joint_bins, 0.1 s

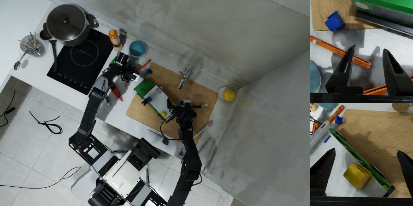R joints 40 118 -103 -6 5 2, 493 54 137, 51 70 -50, 59 -71 -39, 93. L joints 17 109 -89 22 -39 88, 468 355 47, 36 -45 -81, -93 -22 -29, 40. Camera 237 8 1458, 12 10 -99, 65 -76 1

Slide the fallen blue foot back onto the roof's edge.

128 128 128 128 128 128 254 130 131 129 119 119 113 111
